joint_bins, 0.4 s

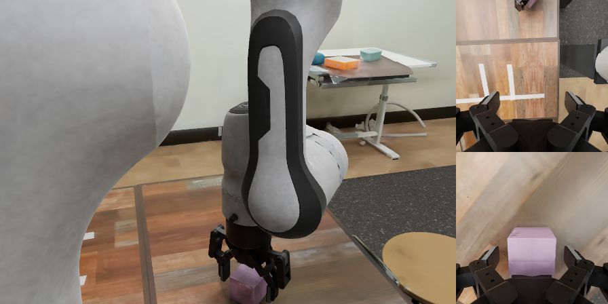R joints 38 41 -2 -147 -10 189 49, 305 -16 26, 0 0 -100, -74 -67 0, 85. L joints 0 -40 -1 -154 0 112 46, 323 244 445, -4 2 -100, -100 4 4, 85. Camera -203 153 528, 88 -23 -42, -25 -97 0

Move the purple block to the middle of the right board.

120 85 135 109 127 104 126 255 128 128 128 128 128 128 128 255
